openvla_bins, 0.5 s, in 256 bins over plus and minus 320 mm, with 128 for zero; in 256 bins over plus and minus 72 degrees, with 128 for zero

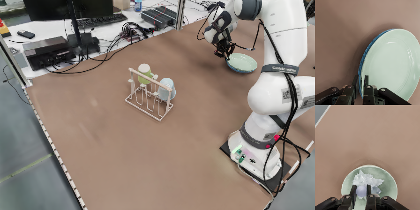R 1340 -773 1743, -13 65 75, -17 73 -66, 21. L 463 -308 1288, 46 63 63, 88 -25 -40, 13. Camera 762, 7 -67 -74

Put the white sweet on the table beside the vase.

128 128 128 127 128 128 0 128 128 128 128 128 128 38
